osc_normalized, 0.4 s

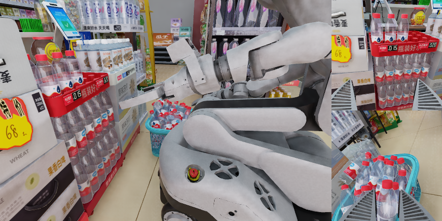R 263 -356 361, 69 -50 -53, -73 -52 -45, 44. L 337 253 613, 92 -2 -38, -2 -100 1, 119. Camera 88 673 782, 32 -86 -40, -94 -35 0

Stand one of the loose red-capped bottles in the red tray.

[0.223, -0.164, -0.165, 0.000, 0.000, 0.000, 0.25, 0.000, 0.000, 0.000, 0.000, 0.000, 0.000, -0.99]
